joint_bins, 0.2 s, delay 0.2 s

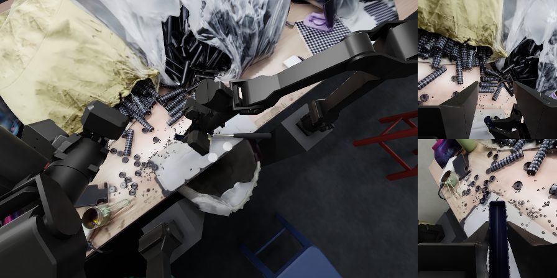R joints 57 97 52 6 -16 30, 205 95 101, 18 78 -60, 63 -56 -54, 16. L joints -4 56 59 -44 23 -30, 278 222 256, 67 -44 -60, 1 -80 60, 41. Camera 47 123 603, 22 -16 -96, -60 -80 0

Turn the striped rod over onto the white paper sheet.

133 132 135 119 134 117 0 134 131 136 123 126 142 124
